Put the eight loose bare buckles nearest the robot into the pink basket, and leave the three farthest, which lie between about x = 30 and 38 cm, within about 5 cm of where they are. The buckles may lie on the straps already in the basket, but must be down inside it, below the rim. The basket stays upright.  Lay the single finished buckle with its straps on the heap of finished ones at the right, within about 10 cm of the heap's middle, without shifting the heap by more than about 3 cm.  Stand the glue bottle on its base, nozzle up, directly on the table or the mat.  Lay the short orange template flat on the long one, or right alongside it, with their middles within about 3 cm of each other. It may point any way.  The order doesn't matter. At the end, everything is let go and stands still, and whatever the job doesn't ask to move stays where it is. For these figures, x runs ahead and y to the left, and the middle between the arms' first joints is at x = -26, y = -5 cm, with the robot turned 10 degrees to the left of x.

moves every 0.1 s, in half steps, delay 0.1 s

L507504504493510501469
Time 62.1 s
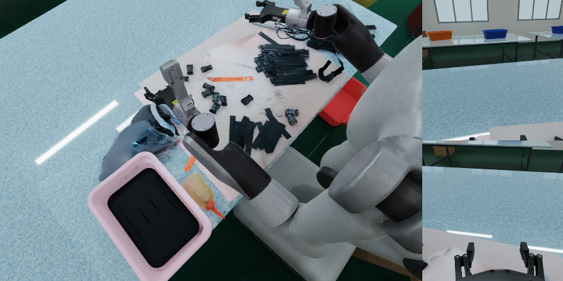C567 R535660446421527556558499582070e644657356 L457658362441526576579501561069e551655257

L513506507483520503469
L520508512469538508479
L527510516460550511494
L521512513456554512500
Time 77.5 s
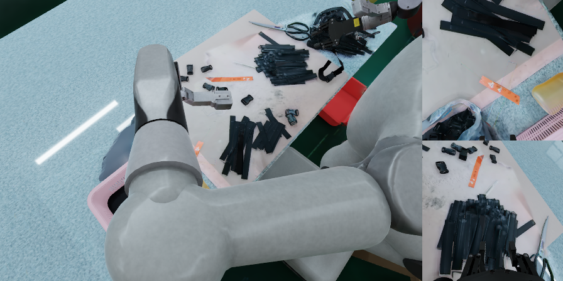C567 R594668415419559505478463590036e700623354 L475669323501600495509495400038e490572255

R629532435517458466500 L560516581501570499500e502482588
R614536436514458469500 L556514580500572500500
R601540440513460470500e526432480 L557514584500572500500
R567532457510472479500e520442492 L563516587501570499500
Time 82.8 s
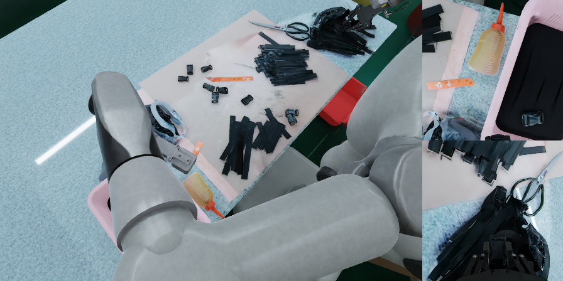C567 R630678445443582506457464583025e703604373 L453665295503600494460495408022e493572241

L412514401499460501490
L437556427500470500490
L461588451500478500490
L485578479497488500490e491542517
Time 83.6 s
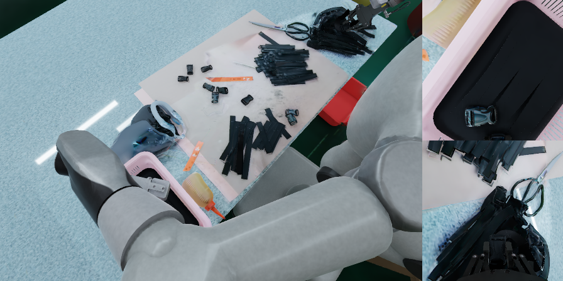C567 R630678445443582506457464583025e703604373 L440682279505600493483494402029e492581242

L497496506
L497496506
L497496506
L496496504
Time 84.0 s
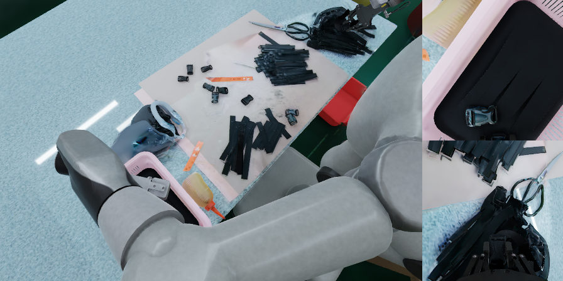C567 R630678445443582506457464583025e703604373 L440682279504600493483494402038e492581242

L497498503
hold
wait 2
R500504500
R500508500
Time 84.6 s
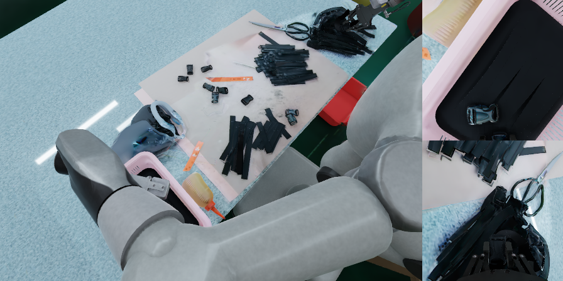C567 R630678445443582506458464583025e703604373 L439682279504600493483494402038e492581242

R500512500
R500514500
R501514499
R501514499
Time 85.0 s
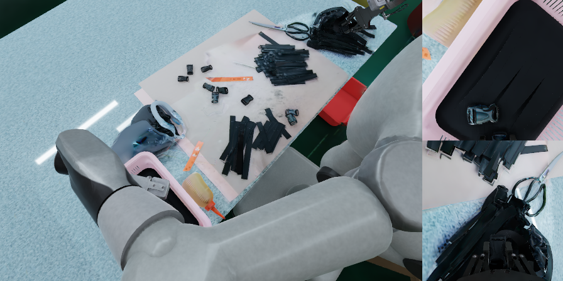C567 R630680445442582506458464583025e703605374 L439682279504600493483494402038e492581242

R500516500
R500516500
R500514500
R501514501
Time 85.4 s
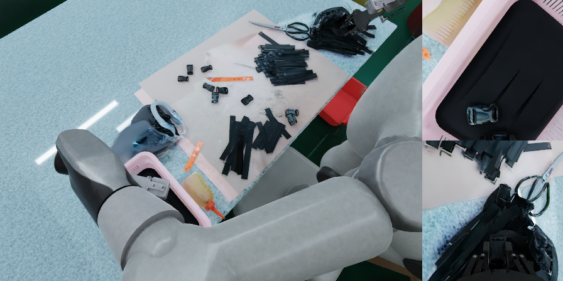C567 R630683445442582506458464583025e703605374 L439682279504600493483494402038e492581242

R501514501
R501516499
R501516499
R503518500
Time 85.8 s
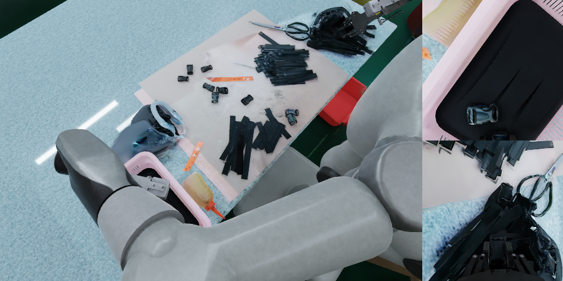C567 R629686445442581506458464583025e702605375 L439682279504600493483494402038e492581242

R500500500500500500490
R500500500
hold
hold
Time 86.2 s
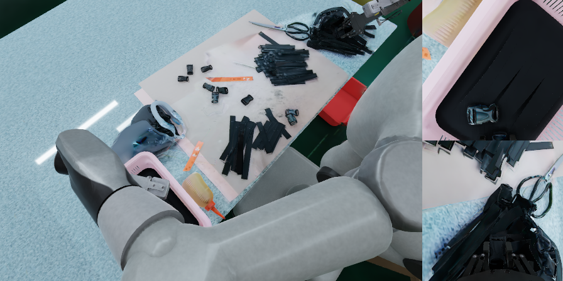C567 R629686445441581506458463583025e702605376 L439682279504600493483494402038e492581242

hold
hold
R503502500500500500522 L500480500
R503502500500500500522 L500462500
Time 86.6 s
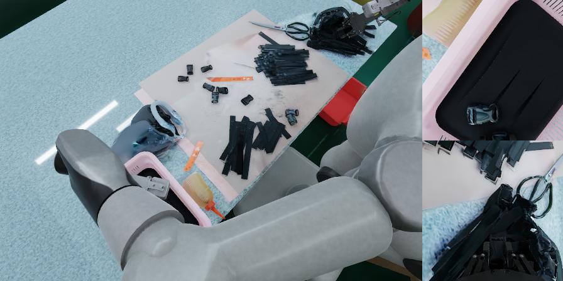C567 R629687445442581506458463583026e702605376 L439681279504600493483494402038e492580241

R501484499500500500517 L514428523
R501468499 L526404541503498500500
R507440499 L546432581504496501500
R513420499 L564472605503494503500
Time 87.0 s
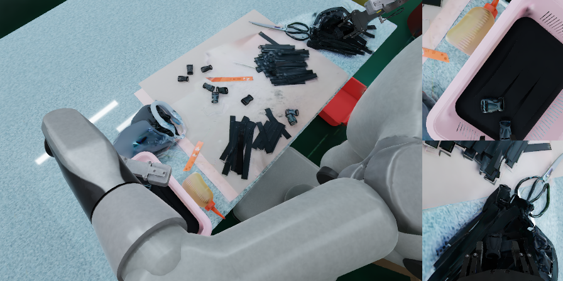C567 R630682445442581506457464583045e703605374 L443667286504600494485495401038e493576240

R514402500 L581502620
R517398500 L581512620503498500500
R513422502 L582518618
R508450500e509470494 L582520615500498500500
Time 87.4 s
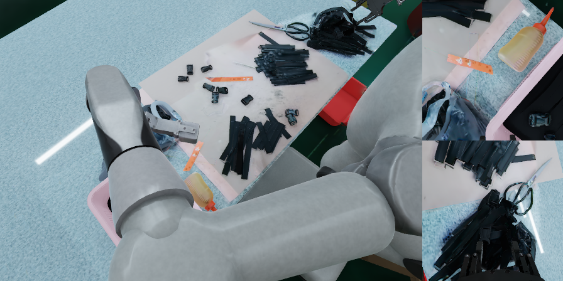C567 R632664445442581506458464583045e705603370 L457666309502600496490497401038e491573248

R504476499e508464500 L582520618500496500500e492486595
R504496499 L584522620e496488602
L578520617499498501500
L579522618501496501500
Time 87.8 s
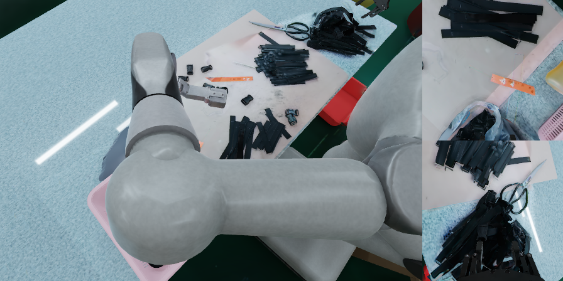C567 R633660445442581506458464583045e706599370 L473670334502600497494497400038e490571266

Re501484501 L582522618503496500500
Re503484503 L584522617
L582522618500496500500
L582526618e548522615
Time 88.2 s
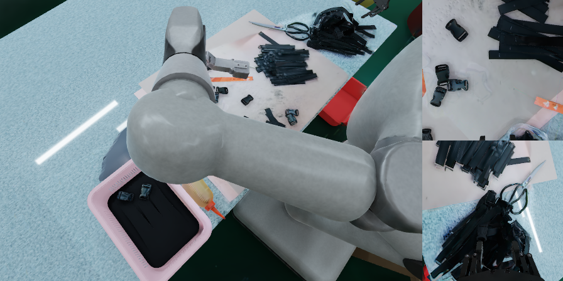C567 R633659445442581506458463583045e706598370 L488673358501600499498499400038e494575287

L579538610500496500500e557530610
L570548600501496501500
L549548564
L535542539500498500500
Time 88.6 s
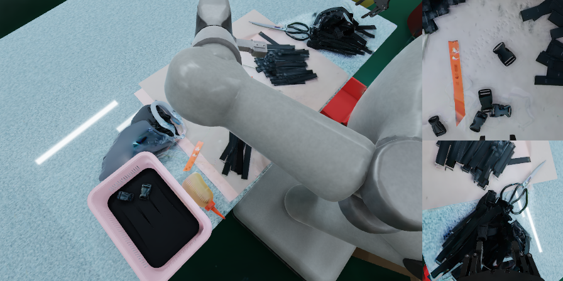C567 R633659445442581506458463583045e706598370 L502680379500600500501500400038e504581307

L515524516
L508512503
L500504497
L501504496
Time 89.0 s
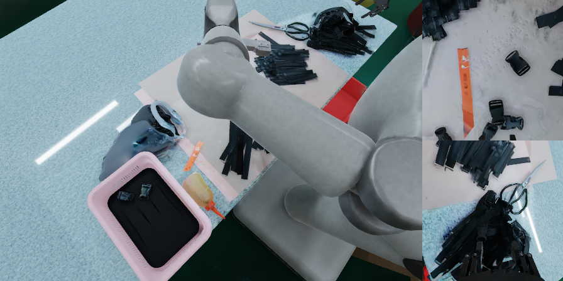C567 R633659445442581506458463583045e706597370 L504684383499600501502501400038e507585311

L501504496
L501504496
L500504497
hold
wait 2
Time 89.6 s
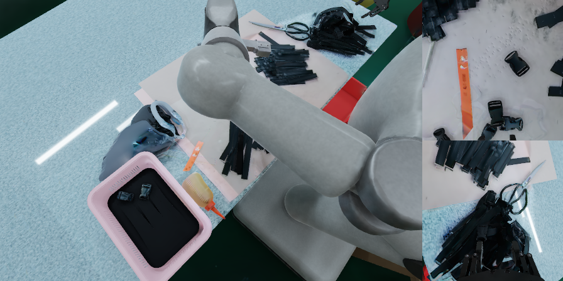C567 R633659445442581506458463583045e706597370 L505684383500600500502500400038e507585311

hold
L508512500499496499500
L518526499499492499500
L531552500500486500500
L537570500500484500500
L528562497499492499500
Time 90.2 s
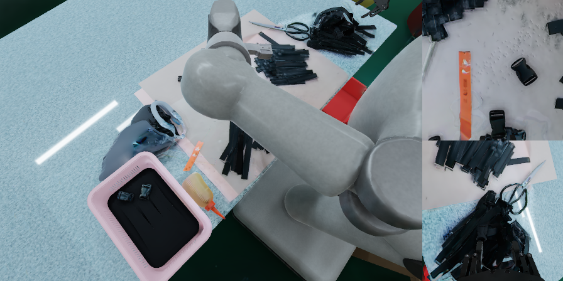C567 R633659445442581506458463583045e706597370 L508691383499600500510500400038e509589312

L513544499
L501520501500500500471
L501506501500500500471
L500500503500500500480
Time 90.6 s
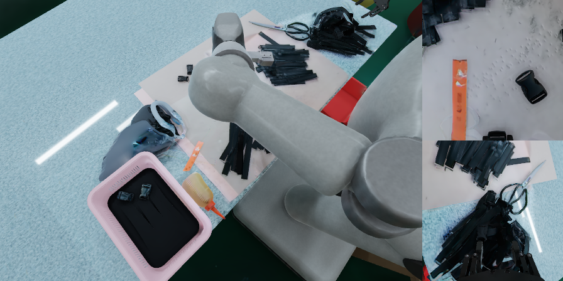C567 R633659445442581506458463583045e706597370 L510699383500600500512500401028e511594314

L501500501500500500483
L503500500500500500483
L503500500500500500483
hold
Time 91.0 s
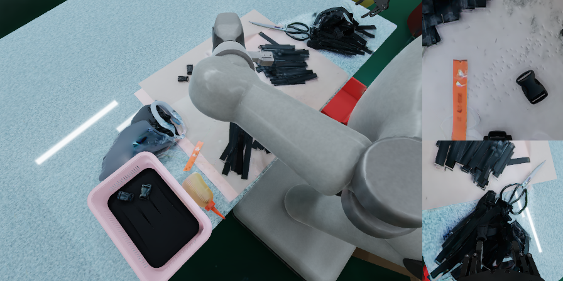C567 R633659445442581506458463583045e706597370 L510699383500600500512500401027e511594314

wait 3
L500480500
L500462500
L492420494
L485390484500502500490
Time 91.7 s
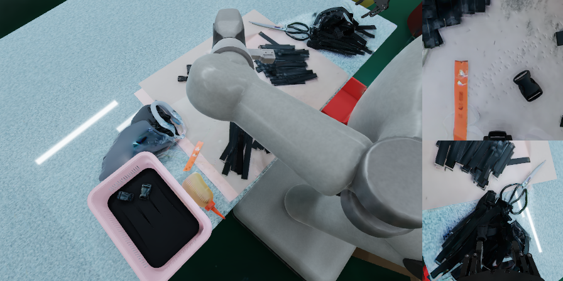C567 R633659445442581506458463583045e706597370 L511694382500600499512499401027e509590312

L462386456501504499490
L448398427501504499490
L435434399500506500490
L429460387500508500490
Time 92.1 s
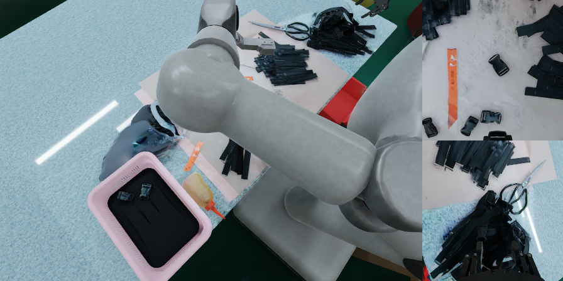C567 R633659445442581506458463583045e706597370 L504674371501600499508499400027e500576299

L426480376499506499490
L425482378499506499490
L426486376499506499490e480470391
L428486378499506499490e488476391
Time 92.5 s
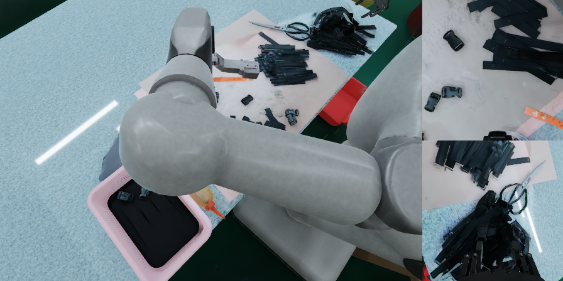C567 R633659445442581506458463583045e706597370 L490670347502600498502498400027e492569277

L426484376499506501490
L429486376499506499490
L431486378499506499490
L429486379499504499490
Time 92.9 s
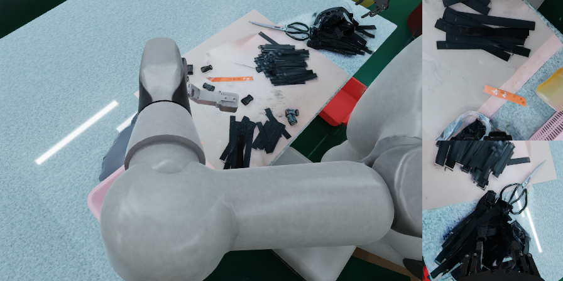C567 R633659445442581506458463583045e706597370 L476667322502600496495497400027e491567256

L431486378499506499490e518528396
L428486378500506500490e524536401
L432488379501504499490
L432488379500504497490
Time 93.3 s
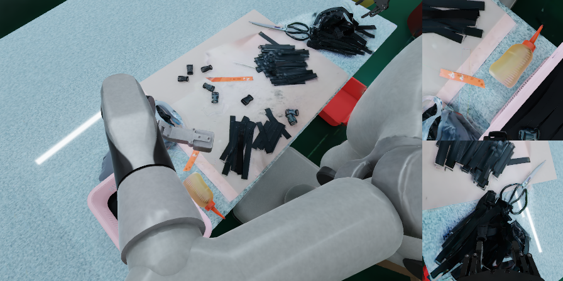C567 R633659445442581506458463583045e706597370 L462665297503600495489495401027e495571237

L432504382499504499490
L432520385499504499490
L453560415499504499490
L472592440e494534506
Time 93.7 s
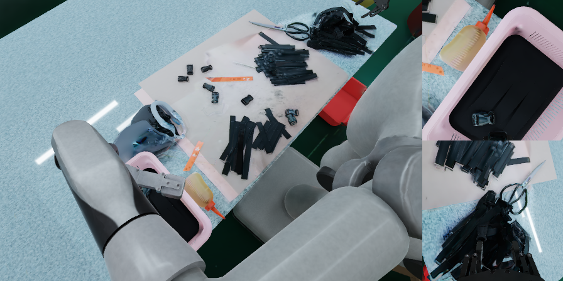C567 R633659445442581506458463583045e706597370 L447669274502600495484496401027e498576228

L496582467e491532511
L503560486
L501530499499502499514
L501508499499502499514
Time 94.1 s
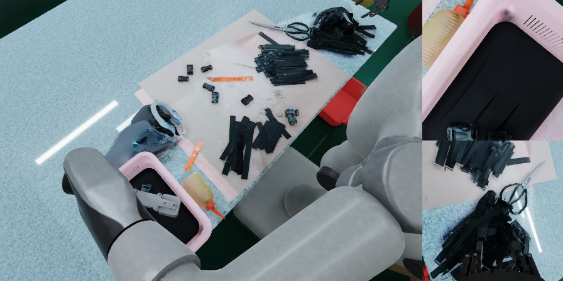C567 R633659445442581506458463583045e706597370 L446681270504600494483495402027e497580229

L500500500500500500512
hold
hold
hold
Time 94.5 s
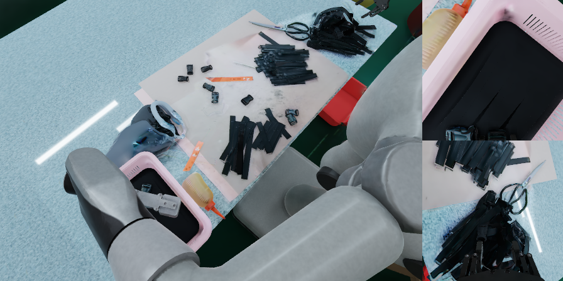C567 R633659445442581506458463583045e706597370 L446681270504600494483494402040e497580229

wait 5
L500480500
L501460501
L508424531503502503500
L519400557503504503500
L531430601507508507500
